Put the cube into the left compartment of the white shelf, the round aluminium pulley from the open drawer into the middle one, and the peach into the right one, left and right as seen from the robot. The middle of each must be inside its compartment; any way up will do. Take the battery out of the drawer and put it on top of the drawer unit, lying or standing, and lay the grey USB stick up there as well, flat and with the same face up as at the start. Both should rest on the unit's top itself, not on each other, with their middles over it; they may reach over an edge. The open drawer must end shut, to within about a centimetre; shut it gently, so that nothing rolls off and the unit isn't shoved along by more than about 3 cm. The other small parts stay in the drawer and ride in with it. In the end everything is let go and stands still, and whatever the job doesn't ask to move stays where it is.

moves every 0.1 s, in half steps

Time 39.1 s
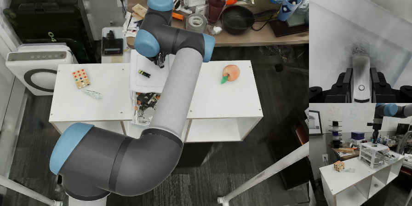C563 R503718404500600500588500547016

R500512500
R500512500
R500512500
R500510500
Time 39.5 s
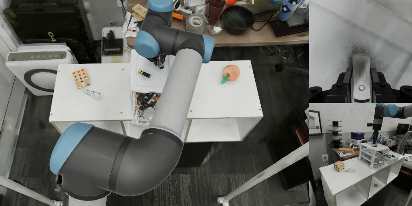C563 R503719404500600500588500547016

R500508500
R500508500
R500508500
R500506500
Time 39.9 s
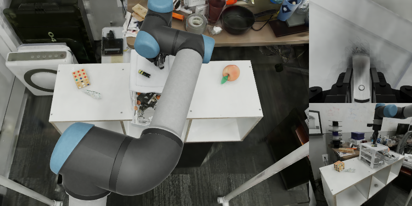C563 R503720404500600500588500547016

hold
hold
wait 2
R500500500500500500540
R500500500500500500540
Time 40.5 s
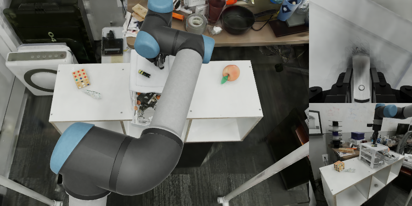C563 R503720404500600500588500547021

R500500500500500500540
R500500500500500500540
R500500500500500500540
R500500500500500500534
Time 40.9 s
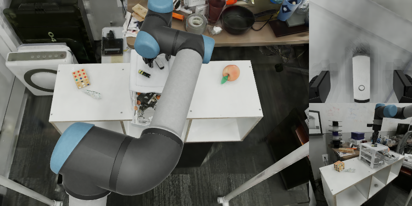C563 R503720404500600500588500547070

R506484500503502500522
R508468499504506501509
R521454500512512505500
R531448501519516509500
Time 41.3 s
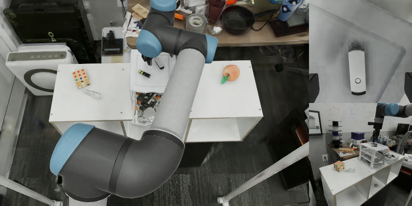C563 R506716404498600504590500543085

R541448502525520511500
R543450500526522510500
R544456501526522510500
R545458500526522507500
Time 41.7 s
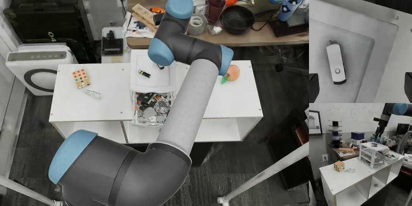C563 R513709405493598520595501531085

R528470501517514505500
R513480498507506501500
R501488498
R501490498
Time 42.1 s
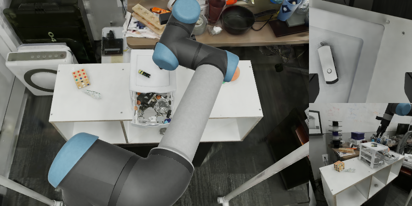C563 R516707405493597525596501527085

R500490500
R500490500
R500492500
R500494500
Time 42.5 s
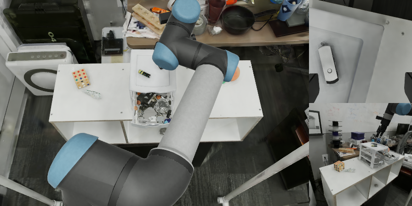C563 R516707405493597525596500527085

R500496500
hold
R512504505503504500500
R539524516506512500500
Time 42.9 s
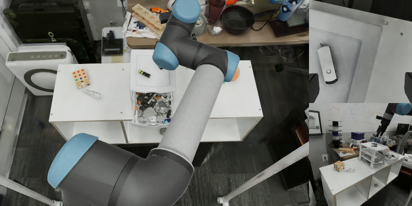C563 R517706405493596526597500526085

R583552530511524499500
R623582539514536499500
R653602538518546497500
R671614530521550497500
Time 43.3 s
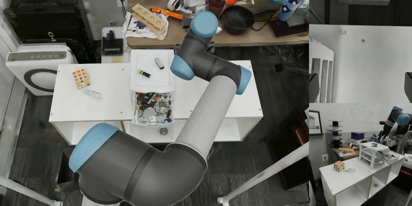C563 R539719412502593537600497503085

R678620518523552499500
R676620503524552500500
R661612489523548501500
R638598480521542500500
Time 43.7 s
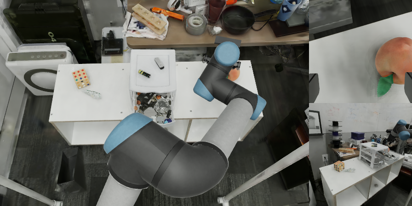C563 R570737413517586549596498471085

R605578478516532500500
R564556482510520501500
R528532490503508503500
R507518495
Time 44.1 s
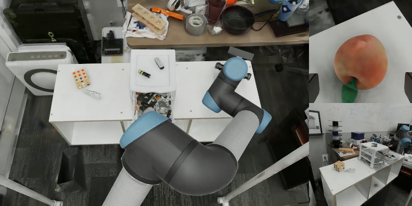C563 R582744410522583552592500460085

R500514497
R498514499
R498514499
R498510499
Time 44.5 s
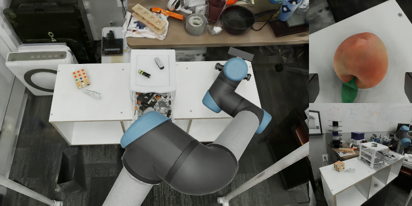C563 R582746410522583551592500460085

R498504499
hold
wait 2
R502512507
R505522512500502500500
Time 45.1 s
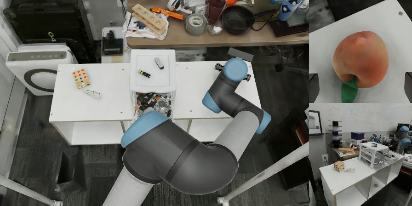C563 R582747411522583551592501460085

R508528518
R508522518501504498500
R507520517
R505518515
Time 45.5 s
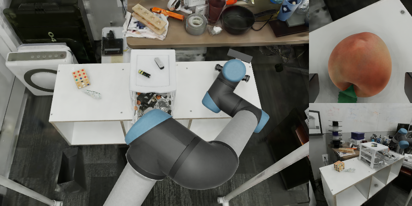C563 R583752413523583551591501458085

R505514515
R505512515498502499500
R505510512
R504510511
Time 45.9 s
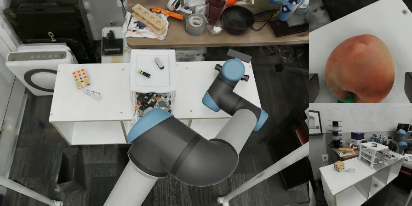C563 R584755415524583550590500457085

R503510508
R504508511
R503508508
R503506508501502498500
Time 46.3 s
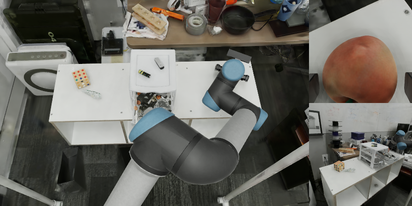C563 R584757416524583550590500457085

R502506507
R503504508
R503502508
R502502507
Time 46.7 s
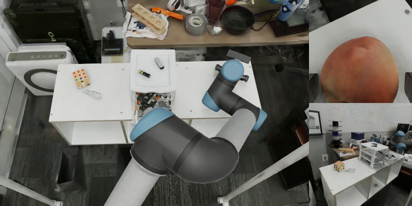C563 R585758417524583550590500457085

R502502507
R500502506
R503500505
R502502504
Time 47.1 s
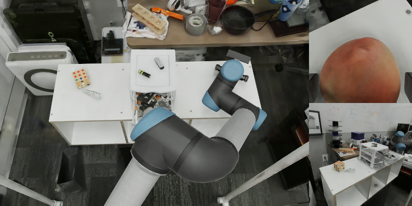C563 R585759418524583550590500457085

R502502504
R500502506500502500500
R502500507
R502502507
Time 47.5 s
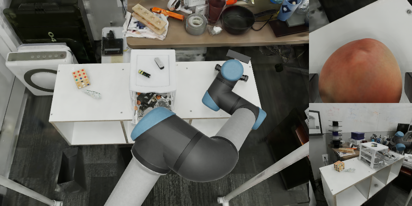C563 R585760419524583550590500456085

R502502504
R502502504
R503500505
R502500504
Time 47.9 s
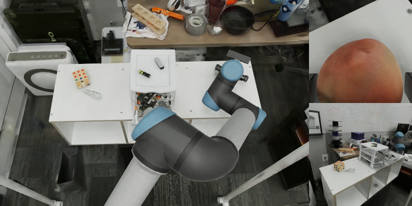C563 R585761419524583550590500456085

R500498503
hold
R500496503
R500496503
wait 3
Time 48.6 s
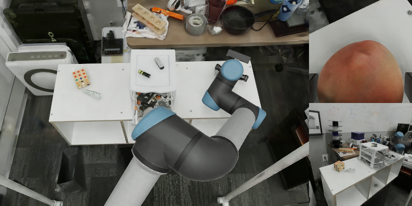C563 R585761419525583550590500456085

R500500500500500500460
R502500501500500500460
R502500501500500500460
R500500500500500500460
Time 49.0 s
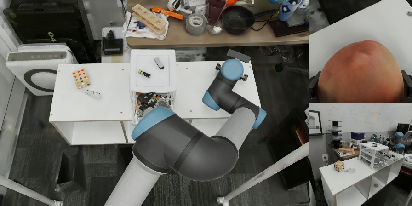C563 R586761419525583550590500456068

R500500500500500500460
R500500500500500500460
R500482494500500500460
R499464489500498500490
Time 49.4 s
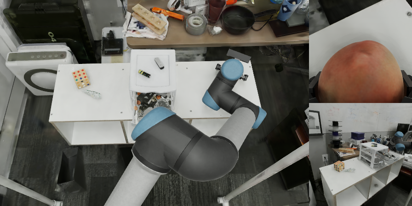C563 R585759419525583550590500456067

R498438469504494498490
R499424456508488497490
R498412429512482495490
R500408418515478495490
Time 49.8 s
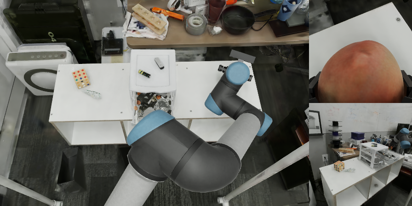C563 R585747410522580556593500463067

R499412404518476495490
R499414401519474493490
R500444436512484495490
R501470472505494497490
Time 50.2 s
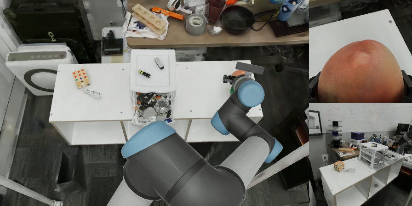C563 R584736395516574565597501475067

R503490500
R501492498
R501492498
R500492500
R500494500
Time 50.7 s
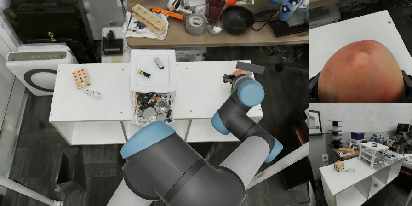C563 R585735395516574565597500475067

hold
hold
hold
R505510486
R515538449
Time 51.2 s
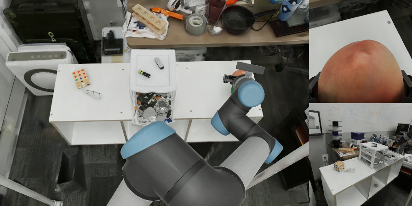C563 R585736394517574565597500475067

R525572399500498500490
R526598355
R514606329501496498490
R499598326
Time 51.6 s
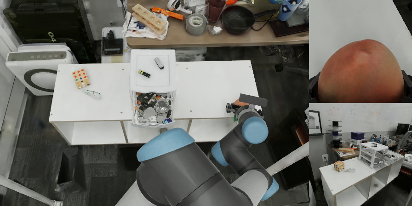C563 R588753368516574566597500477067

R482582338504498498490
R476558370
R480534416
R492512464
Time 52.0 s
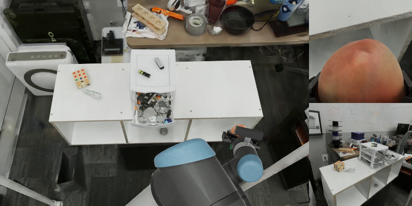C563 R585763347516572567597500477067

R499504492
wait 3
R503508505
R508532521
R516568543
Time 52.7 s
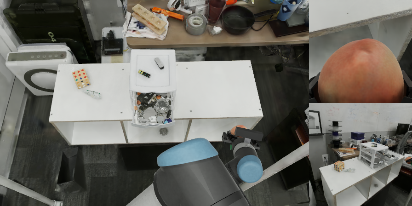C563 R586766348516572567597500477067

R518606561
R515636574
R504662581
R491680580
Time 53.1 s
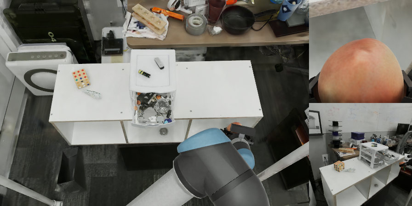C563 R588790361516572567597500477067

R476686572
R464680559
R458660545
R460630531
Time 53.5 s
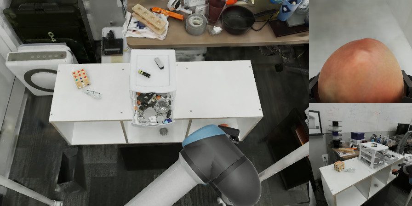C563 R582820372516572567597500477067

R471584517
R485542508
R494514500
R497506500
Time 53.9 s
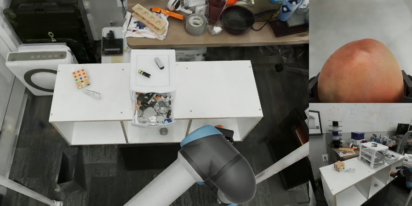C563 R580828374516572567597500477067

R498506499
R498506499
R498506499
R498504499
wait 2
R498508509496498502490
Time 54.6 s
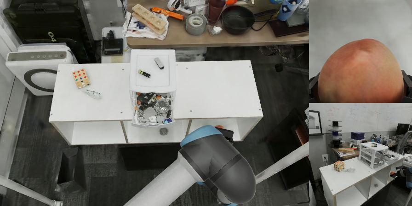C563 R579828374516573567597500477067

R495512517493498502490
R496514523490500502490
R496512520493500502490
R497512519493500502490
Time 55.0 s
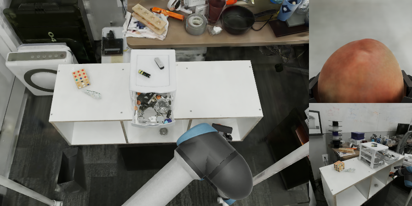C563 R579831377514576563597500478067

R495510517493500502490
R497508516494500500490
R497506513496500502490
R499504513496500502490
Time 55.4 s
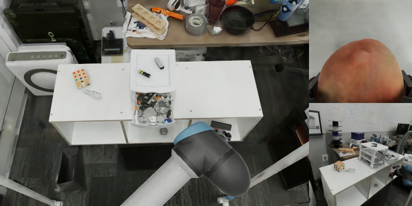C563 R578832380514578561597500477067

R498504511
R498504511496500499490
R499502510497498500490
R499504510496498502490
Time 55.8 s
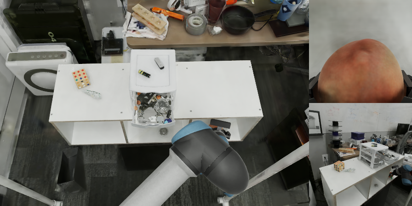C563 R578833381513580559597500478067

R501502508
R501502508497500500490
R499502507
R499502507
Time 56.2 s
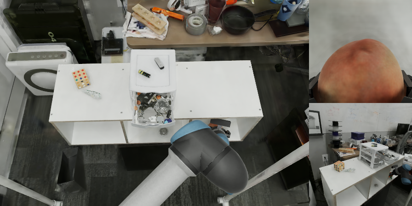C563 R578834383513581558598500478067

R498502506497500500490
R499502504
R499504504
R502500507
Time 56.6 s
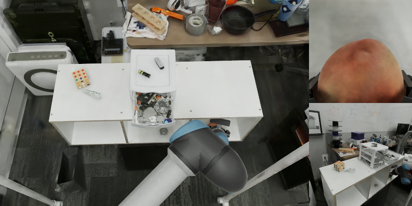C563 R577835383513582556598500478067

R499502507497500500490
R498502506
R499502504
R502498507
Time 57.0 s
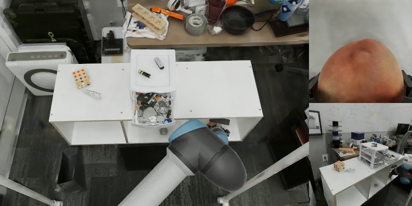C563 R577835384513582555598500478067

R500500506499500502490
R498502506
R500500503
R500498503
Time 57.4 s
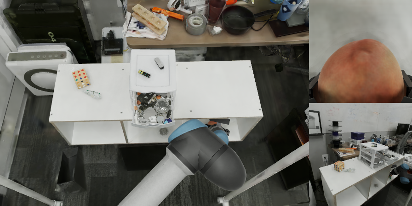C563 R577836385512583555598500478067

hold
hold
R502498501498500499518
R502498501498500499518
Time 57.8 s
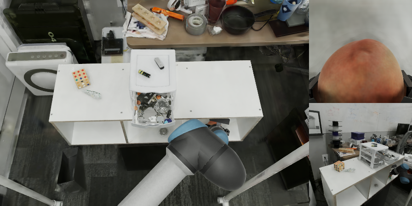C563 R577836385512583554598500478069

R502498501500500500518
R502498501500500500514
hold
hold
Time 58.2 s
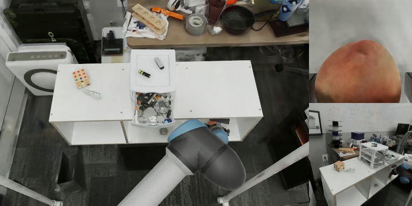C563 R577836385512583554598500478085

R498480490
R496462478
R492438458503496500500
R490428448506492500500
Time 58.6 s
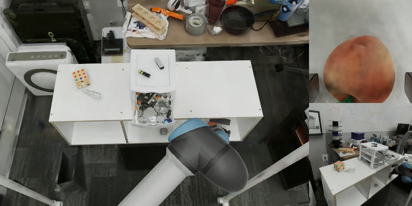C563 R576829380511583555598500479085

R483424437510480498500
R481428433513470498500
R470424431504470498500
R463418433494476500500
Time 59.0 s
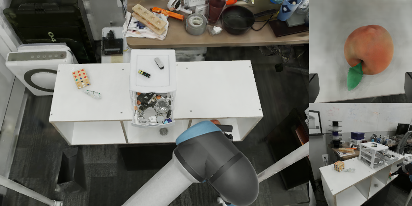C563 R571815368503580559600500495085

R446414440490486499500
R441416443493490499500
R431418448
R430420449
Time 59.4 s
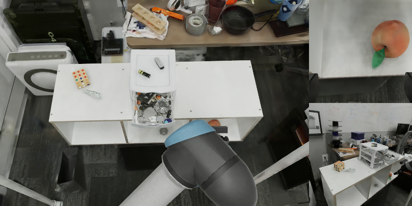C563 R560800358499583556600500501085

R427422449499498502500
R427422449
R424422450
R423422451
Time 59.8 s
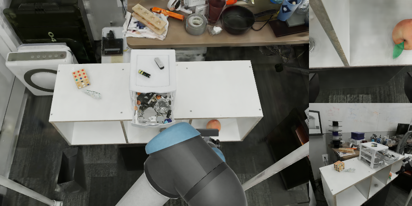C563 R549788350498583556600501502085

R423422451
R423422454
R423424457
R422422458
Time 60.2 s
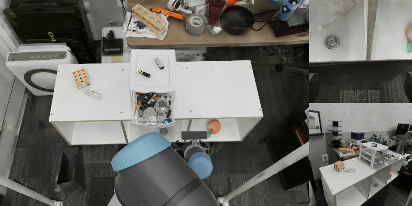C563 R533772341499583556600500502085

R421422463
R418420466
R417422473
R416420477
